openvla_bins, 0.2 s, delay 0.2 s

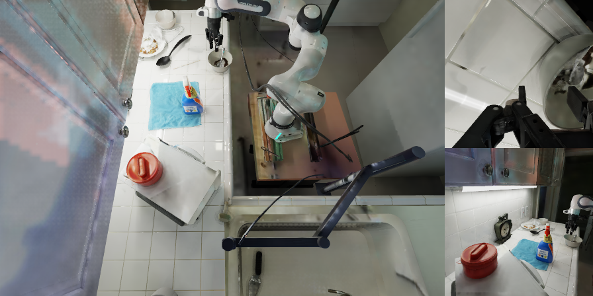R -50 -594 1221, -2 65 76, 63 59 -50, 50. Camera 990, 0 -37 -93

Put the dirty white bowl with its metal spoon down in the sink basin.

128 132 133 129 128 128 143
